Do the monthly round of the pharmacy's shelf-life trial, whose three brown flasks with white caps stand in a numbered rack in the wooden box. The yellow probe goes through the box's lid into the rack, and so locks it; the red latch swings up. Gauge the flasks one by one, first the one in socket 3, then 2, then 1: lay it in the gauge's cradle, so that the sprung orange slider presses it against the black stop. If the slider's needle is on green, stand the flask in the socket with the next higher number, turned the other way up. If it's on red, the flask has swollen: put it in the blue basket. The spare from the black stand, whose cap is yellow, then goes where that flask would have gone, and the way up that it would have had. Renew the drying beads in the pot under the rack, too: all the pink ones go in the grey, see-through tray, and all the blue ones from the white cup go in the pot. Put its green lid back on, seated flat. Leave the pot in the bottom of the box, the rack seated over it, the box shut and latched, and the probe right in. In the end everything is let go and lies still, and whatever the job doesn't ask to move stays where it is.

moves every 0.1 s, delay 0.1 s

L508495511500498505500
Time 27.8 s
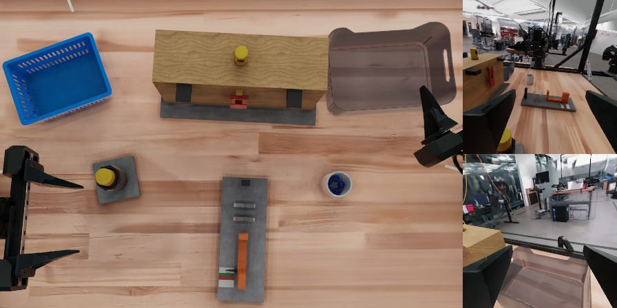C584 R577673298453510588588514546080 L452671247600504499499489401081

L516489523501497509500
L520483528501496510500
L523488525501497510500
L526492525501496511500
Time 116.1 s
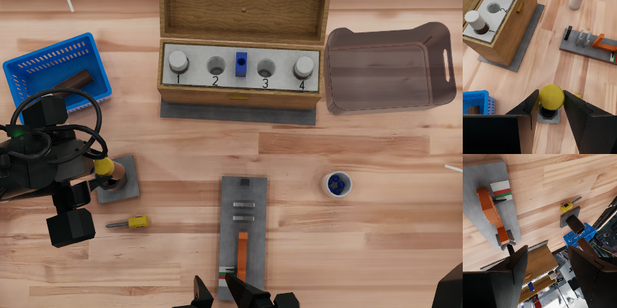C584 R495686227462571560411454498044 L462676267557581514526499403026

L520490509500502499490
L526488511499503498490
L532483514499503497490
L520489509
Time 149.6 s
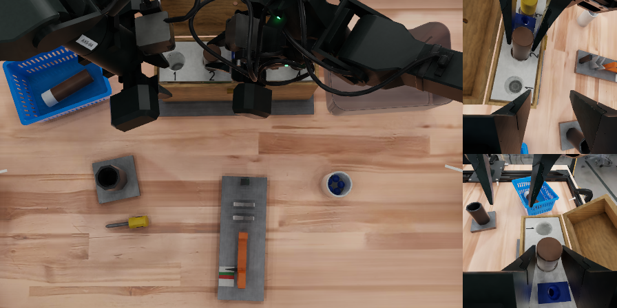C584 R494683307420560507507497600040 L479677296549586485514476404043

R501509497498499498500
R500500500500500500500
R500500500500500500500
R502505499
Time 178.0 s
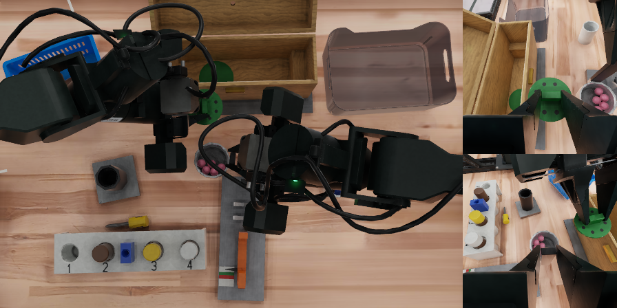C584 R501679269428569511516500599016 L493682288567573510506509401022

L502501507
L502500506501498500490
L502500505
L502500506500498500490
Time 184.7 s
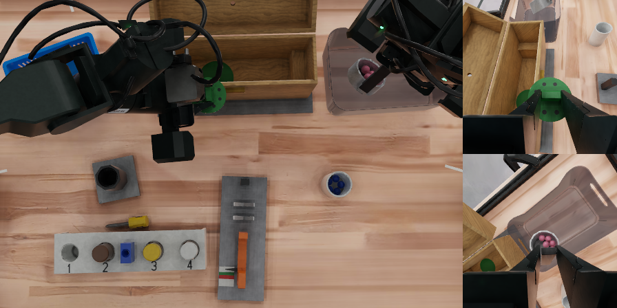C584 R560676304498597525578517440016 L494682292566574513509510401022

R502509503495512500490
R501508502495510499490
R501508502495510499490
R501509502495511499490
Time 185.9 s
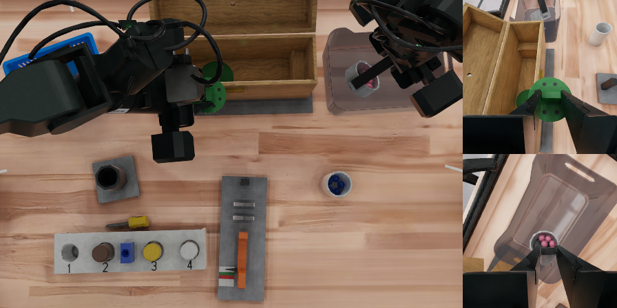C584 R561684306507599509553504415016 L494682292566574513509510401022

R500504500498503500490
R500504500498503500490
R500504500498504500490
R499504500498504500490
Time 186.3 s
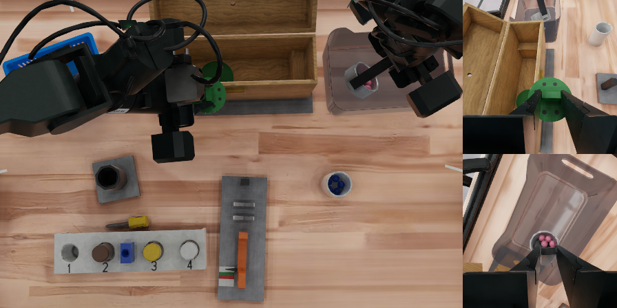C584 R561685306507600506549502413016 L494682292566574513509510401022

R499504500498504500490
R500504500498504499490
R500504500499504500490
R500504500498504500490
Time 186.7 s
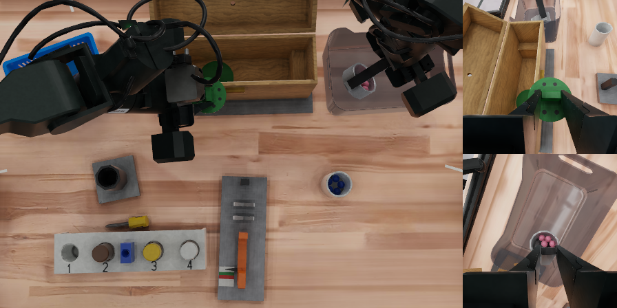C584 R561687306508600504544500410016 L494682292566574513509510401022

R500504500498504500490
R499503500498504500490
R499503500
hold
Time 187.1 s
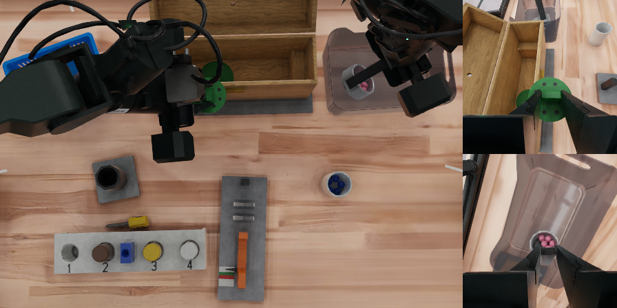C584 R561688306508600501540498408016 L494682292566574513509510401022

hold
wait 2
R504501501497500506490
R507502502494500513490
R508503503493499517490
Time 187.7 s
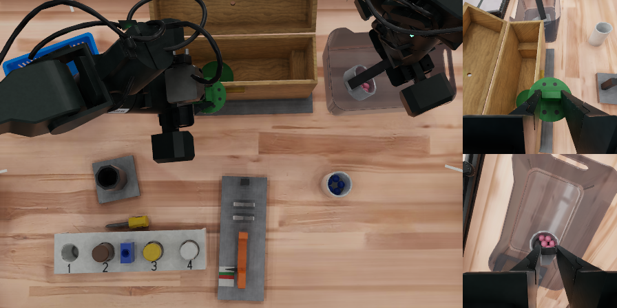C584 R563689306501600497539497408016 L494682292566574513509510401022

R507503504493499517490
R507504503493499517490
R507504503493500517490
R506505503493500517490
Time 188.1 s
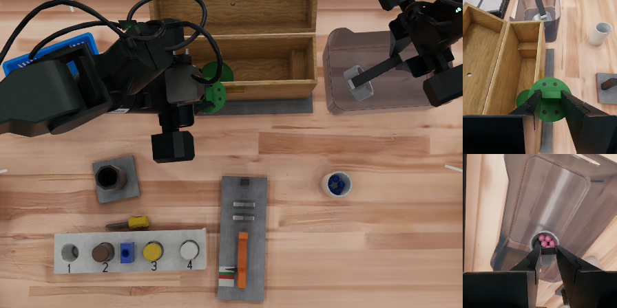C584 R565691307477596486540497408016 L494682292566574513509510401022

R506506503494499517490
R504504502496500510490
R503504502496500509490
R503505502495500511490
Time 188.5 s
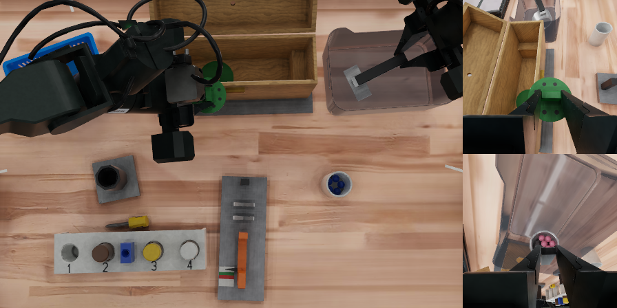C584 R567692308461590480540497408016 L494682292566574513509510401022

R504505502495500511490
R503504502497499510490
R502504501497500509490
R503505501496500509490
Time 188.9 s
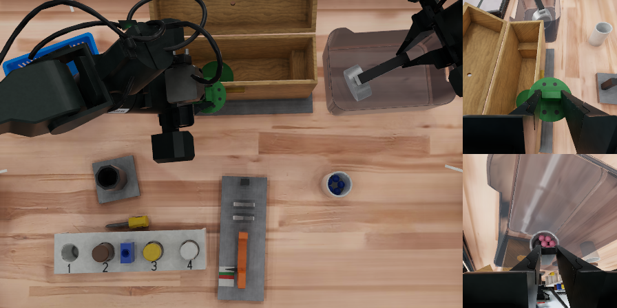C584 R569694309448582475540497408016 L494682292566574513509510401022

R502504501497500507490
R501504501497500507490
R501504501497500507490
R502504501497500506490
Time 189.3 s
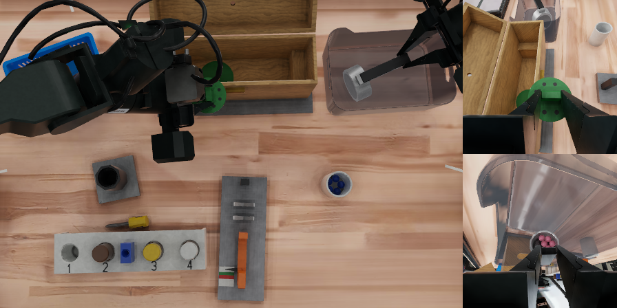C584 R569696309440575471540497408016 L494682292566574513509510401022

R502503500498500505490
R501503500498500505490
R501503501498500505490
R501504501498500505490
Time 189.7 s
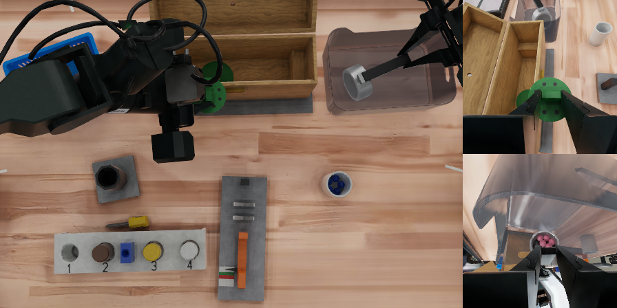C584 R570697309435569469540497409016 L494682292566574513509510401022

R501504500498500505490
R501503500497500505490
R501503500497500505490
R501503501498500506490
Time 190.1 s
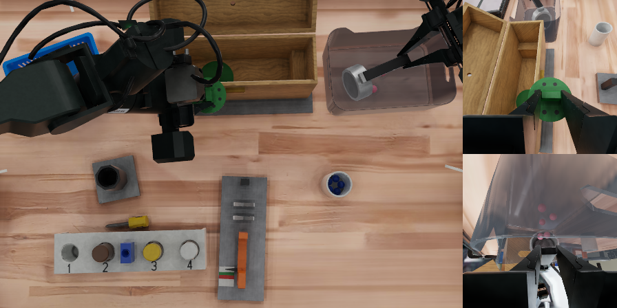C584 R570698309430564467540497409016 L494682292566574513509510401022

R501503501498500506490
R501503501498500505490
hold
hold
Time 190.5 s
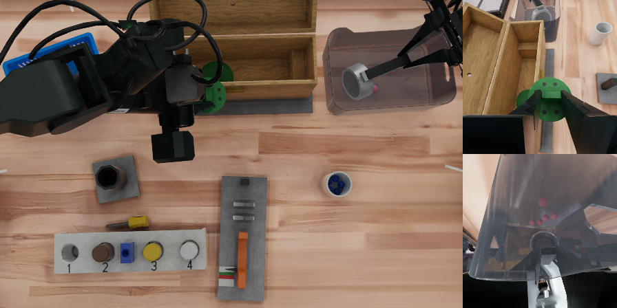C584 R570699310426558466541499409016 L494682292566574513509510401022

hold
hold
hold
hold
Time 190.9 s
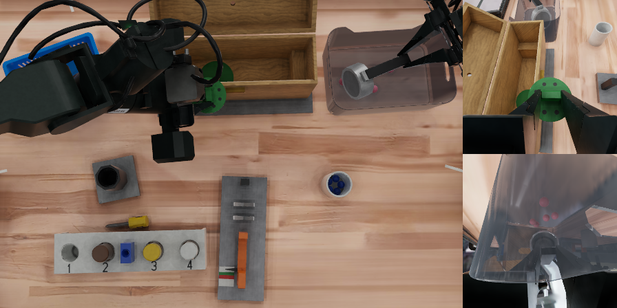C584 R570699310426558466541499409016 L494682292566574513509510401022

hold
R498496499503500492490
R496491498506500485490
R495489498508500482490
R495488498508500483490
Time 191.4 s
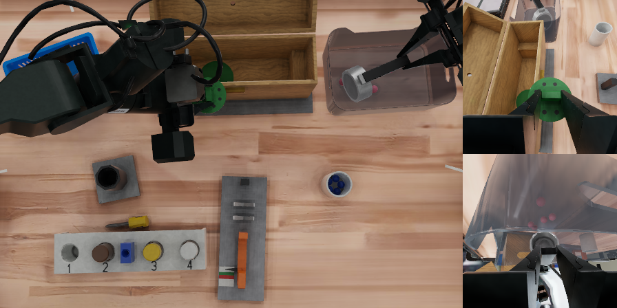C584 R569697309437571470540497409016 L494682292566574513509510401022

R495489498508500483490
R494490499508500482490
R494490498508500482490
R494490498508501483490
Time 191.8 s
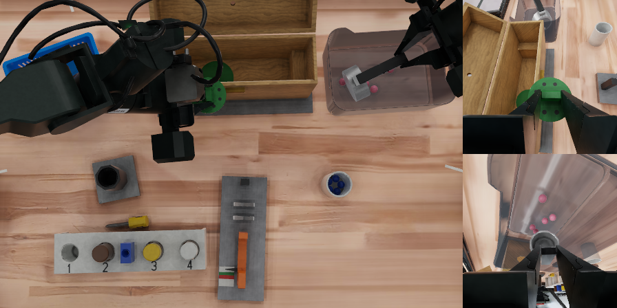C584 R567693308458588478541497409016 L494682292566574513509510401022

R493491498508500483490
R492491498509500483490
R492492497509500482490
R492493497508500482490
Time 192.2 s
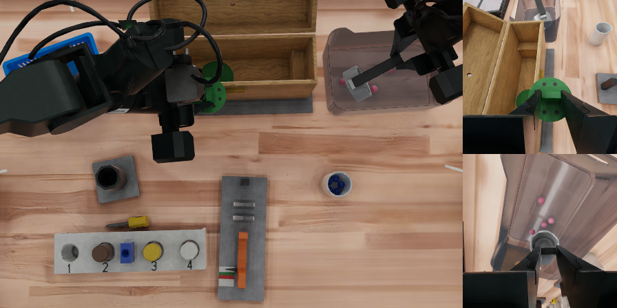C584 R564690307481597489540498408016 L494682292566574513509510401022

R492494497508500483490
R493495497508501483490
R494488498509493490490
R496481499509485497490
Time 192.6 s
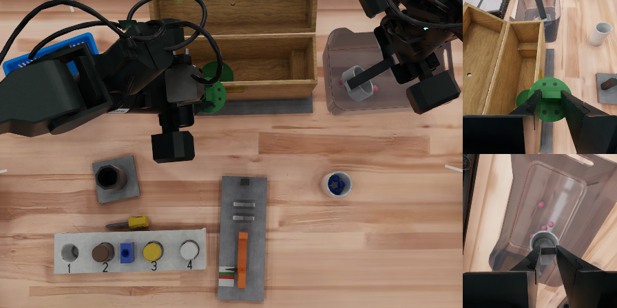C584 R562688306503600500541499409016 L494682292566574513509510401022

R497479499509481501490
R497479497509481501490
R498480497509481500490
R498481497509481501490
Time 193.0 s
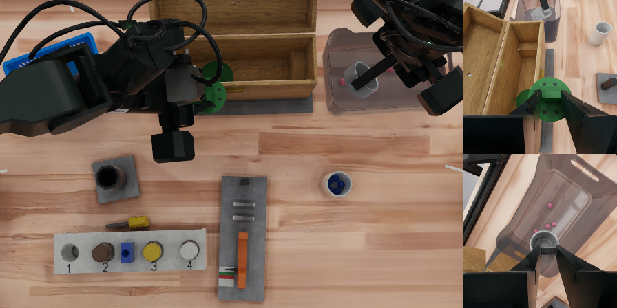C584 R560680305500599512564509424016 L494682292566574513509510401022

R498482497509481501490
R498483496509482501490
R497483495509481500490
R497483495509481500490
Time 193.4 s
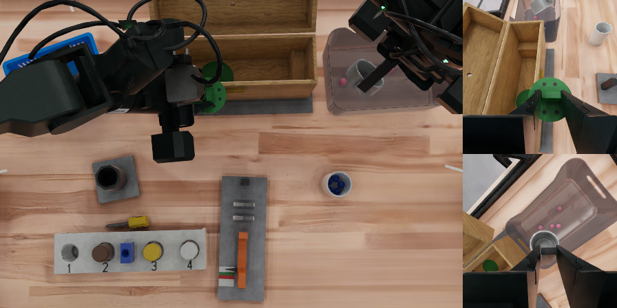C584 R560673304494597522581518445016 L494682292566574513509510401022

R498484495508481500490
R499486495508481501490
R498487493508481501490
R498488493508481500490
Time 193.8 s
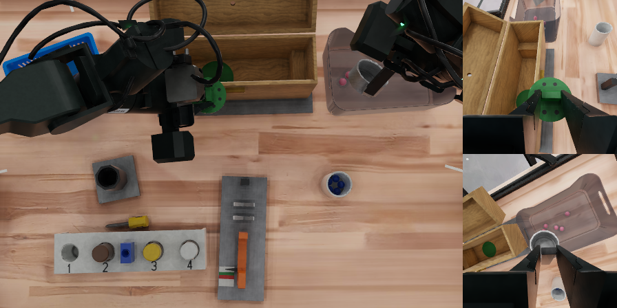C584 R559668302486594530593523470016 L494682292566574513509510401022

R498488493509481500490
R498489492508481500490
R498490492508480501490
R498491492508480501490
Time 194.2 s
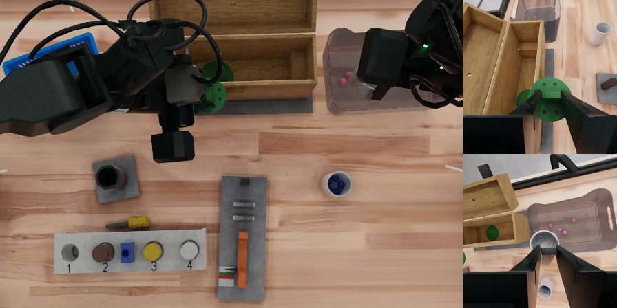C584 R558664299477591535597525498016 L494682292566574513509510401022

R498492491508480500490
R498492490508481500490
R498494489508481500490
R497495489507480501490
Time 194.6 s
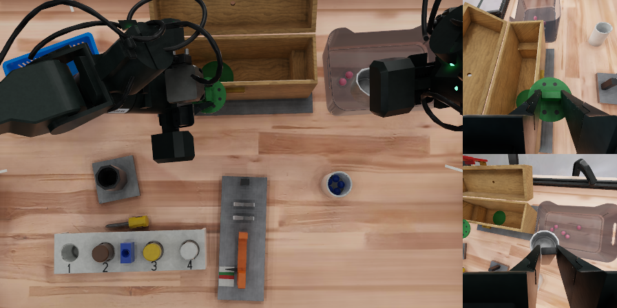C584 R557661295467587536593525526016 L494682292566574513509510401022

R497496489507480501490
R497498489507480501490
R496499488507480501490
R496500488507481501490
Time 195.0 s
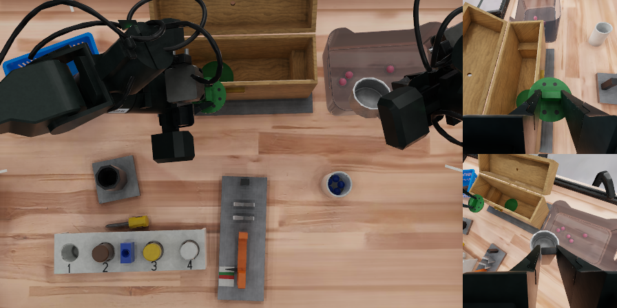C584 R556661291456584533582522553016 L494682292566574513509510401022

R496502487507481501490
R495504487507480501490
R495505487507480501490
R494505488506481501490
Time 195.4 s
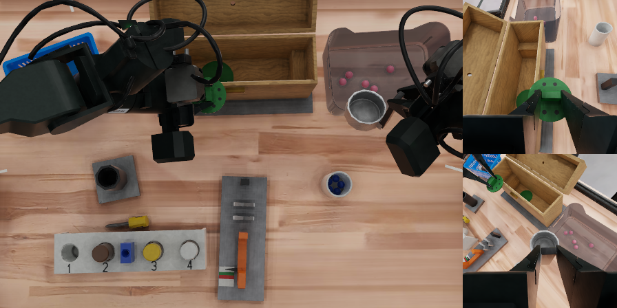C584 R554663286447580527564517575016 L494682292566574513509510401022

R496504491504488501490
R496506492503489501490
R495507491504487502490
R495508492504487502490
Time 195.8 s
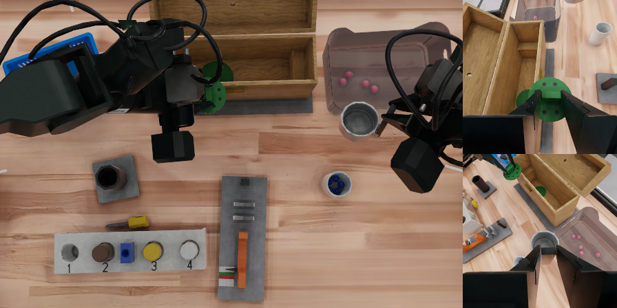C584 R553666282442578521549514586016 L494682292566574513509510401022

R494508492504488502490
R494509493504489502490
R494510493504488502490
R495508494503490501490
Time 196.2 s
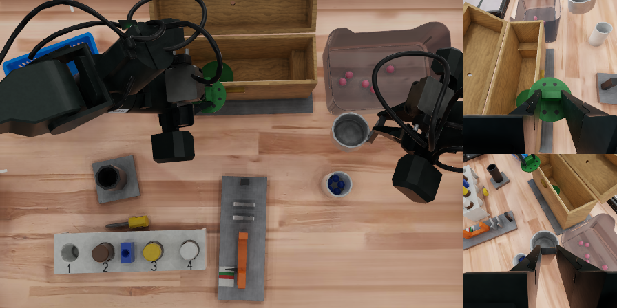C584 R551670279437576514535511593016 L494682292566574513509510401022

R494508495502491501490
R494510495503491502490
R493511494503491502490
R493512495503491502490
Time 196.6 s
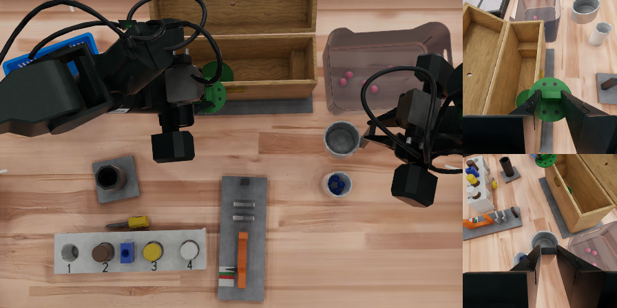C584 R548674277434575509523509597016 L494682292566574513509510401022

R495507497502493501490
R495509497501494501490
R493510497502493502490
R493513497502492502490
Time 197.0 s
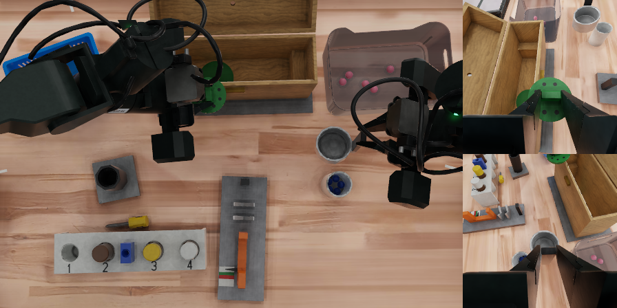C584 R546678276432573504514507599016 L494682292566574513509510401022

R493511497502492502490
R493512497502492502490
R494508498502494502490
R494509499502495501490
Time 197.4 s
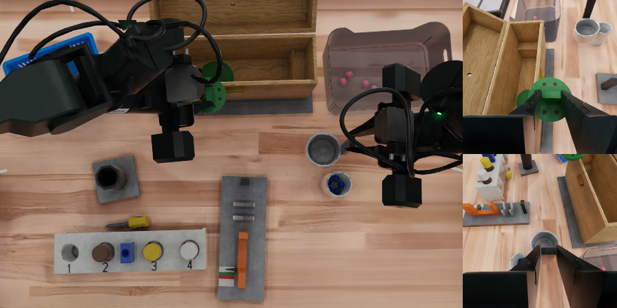C584 R544683274430572499503505600016 L494682292566574513509510401022

R493509498502495501490
R493510499502494502490
R494509499502494502490
R495509499501495502490
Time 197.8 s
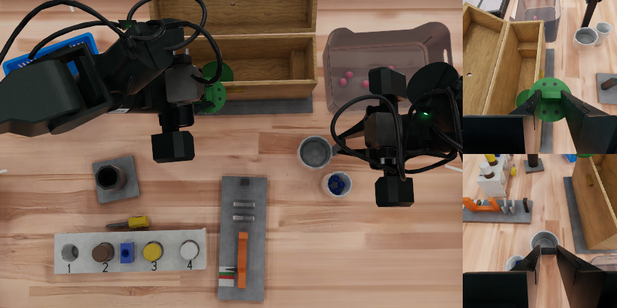C584 R541687274429571495497503600016 L494682292566574513509510401022

R495507499501496501490
R495507499501496501490
R495505499502496501490
R496505499501497501490
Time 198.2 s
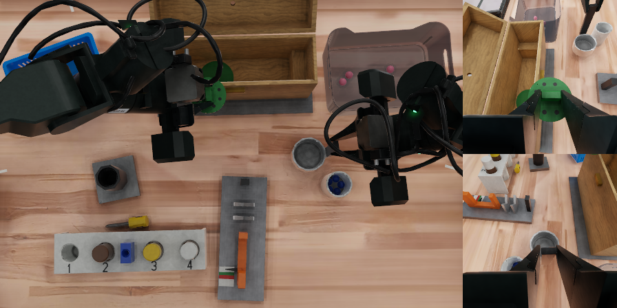C584 R540690274429570493491502600016 L494682292566574513509510401022

R497504500
R499504500
R500504500
R500504500
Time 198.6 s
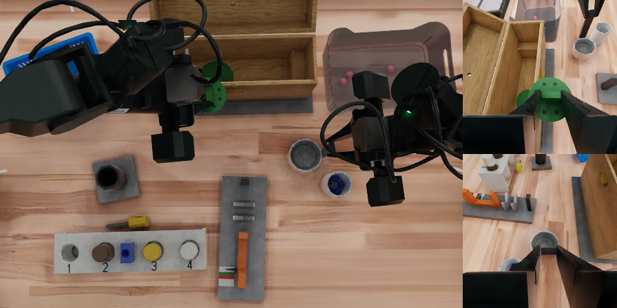C584 R539692274429570492490502600016 L494682292566574513509510401022

R499503500
R500503500
R500503500
R500503500
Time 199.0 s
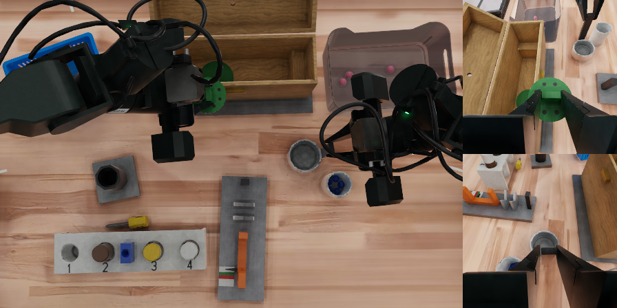C584 R539694274429570492490502600016 L494682292566574513509510401022

R500503500
R499502500
R499502499
R499503500
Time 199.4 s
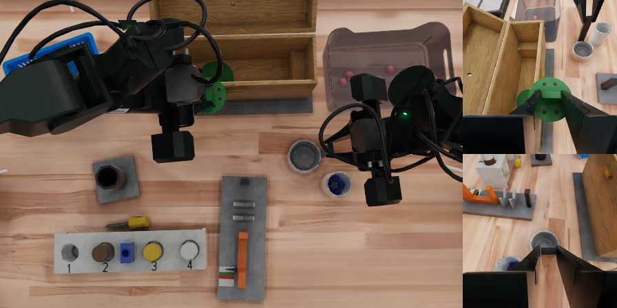C584 R539695274429570492490502599016 L494682292566574513509510401022

R500503500
R500503500
R500503500
R500502499500499500525
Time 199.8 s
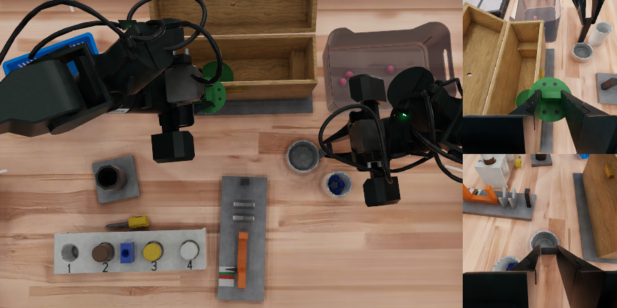C584 R539696274428569492490501599016 L494682292566574513509510401022

R501502499500499500525
R501501500500500500521
R500500500500500500505
hold
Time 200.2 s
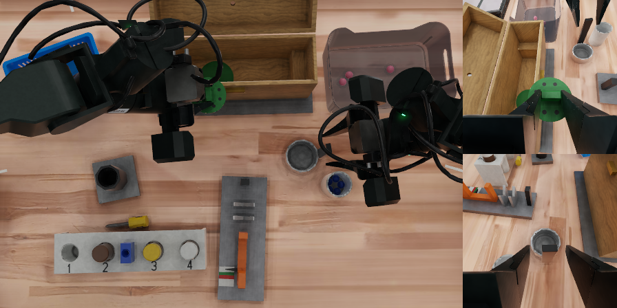C584 R539697274429569491490501599040 L494682292566574513509510401022

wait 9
R508484501
R515468502501499501500
R512477497501503502526
R506496489501506501526
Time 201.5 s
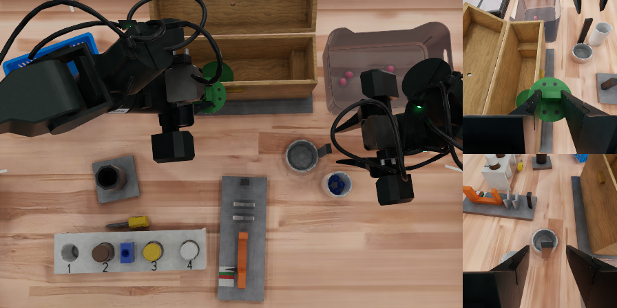C584 R543689273427568492489500599050 L494682292566574513509510401022

R503504486500508501517
R503504487500508502500
R503504487500508502500
R503505488500509502500
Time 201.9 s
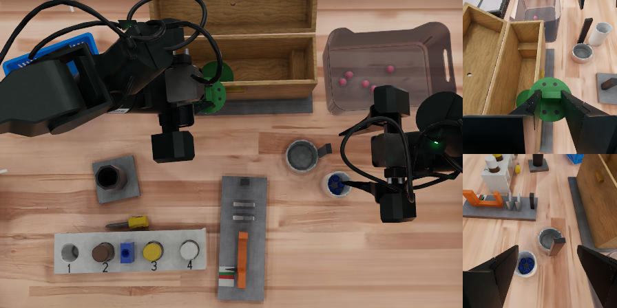C584 R544690268426567501500499600066 L494682292566574513509510401022

R503505487500510502500
R503505487500510502500
R502504487501510502500
R502503493501507501500
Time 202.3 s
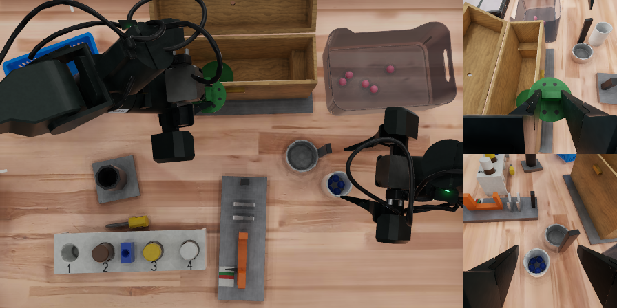C584 R545692263425565511514498599066 L494682292566574513509510401022

R501503492500507501500
R501504490500510502500
R502505487500512502500
R502504492500509502500
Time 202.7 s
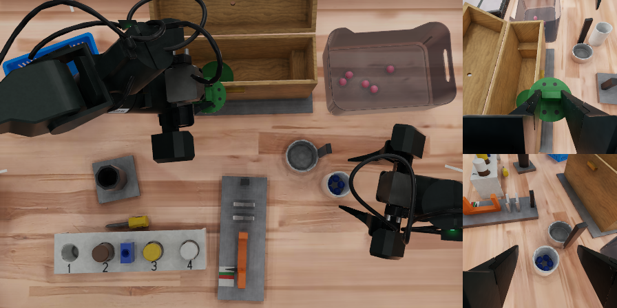C584 R546694259426563522526497596066 L494682292566574513509510401022

R501504492500509502500
R501505491501510501500
R501504492501512502500
R500502494501510502500
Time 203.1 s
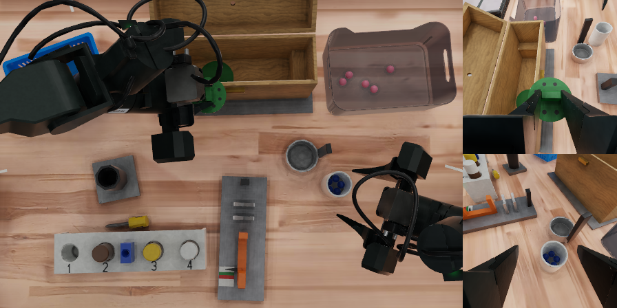C584 R546695256428561533539497592066 L494682292566574513509510401022

R500502494500509502500
R499503495500510502500
R500503495501511502500
R500503495501509501500
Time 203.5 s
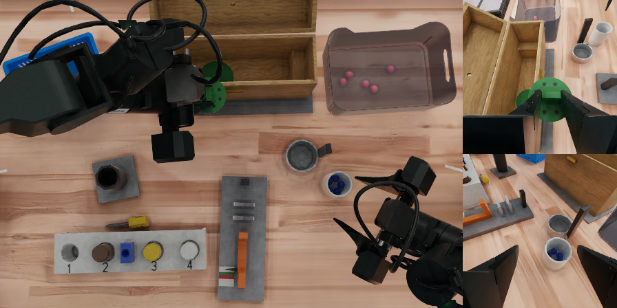C584 R546696254432559543551496586066 L494682292566574513509510401022

R500502495501509502500
R500502496501511502500
R500502497502511502500
R499502498501509502500
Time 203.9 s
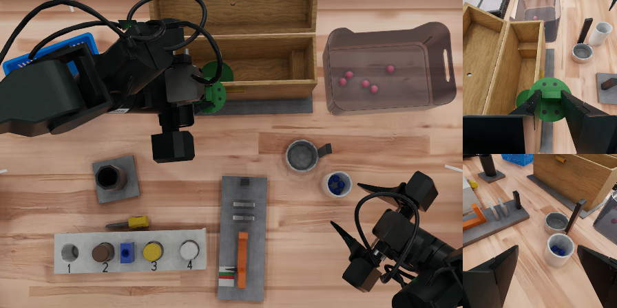C584 R546697253437556553563496578066 L494682292566574513509510401022

R499502498501510502500
R500502497501513502500
R500501498502513502500
R500501499502515503500
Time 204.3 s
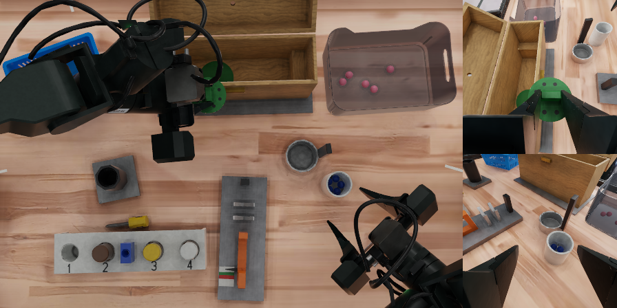C584 R546698252445553564574497567066 L494682292566574513509510401022

R501502500503518503500
R502501500503519504500
R503501502503519504500
R503501503503516503500
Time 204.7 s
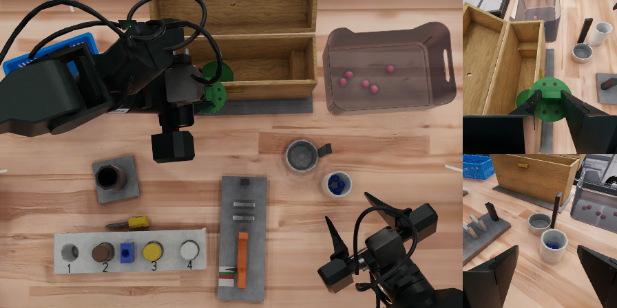C584 R547698252460548579589498546066 L494682292566574513509510401022

R504500503503513502500
R504500502502511502500
R503500502501508502500
R501500501500504501500
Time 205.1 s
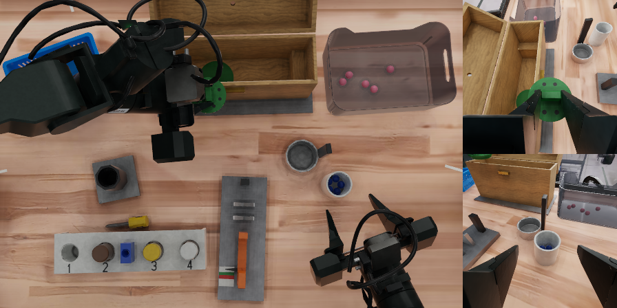C584 R548698253472544585595501531066 L494682292566574513509510401022

hold
hold
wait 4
R499504503
R498508507
